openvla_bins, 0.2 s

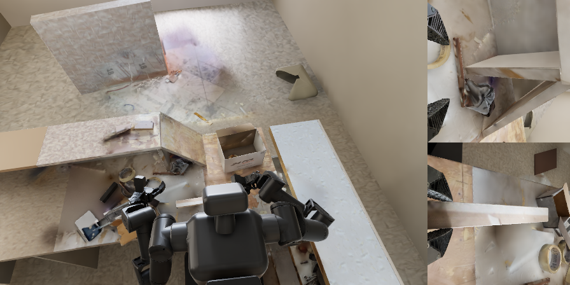R 58 310 1305, -67 50 54, -14 -81 57, 38. L -324 215 1308, 17 -35 92, 98 11 -14, 77. Camera 1356, -3 -55 -84

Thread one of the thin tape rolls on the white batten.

137 85 112 127 125 125 0 92 128 140 119 128 117 98
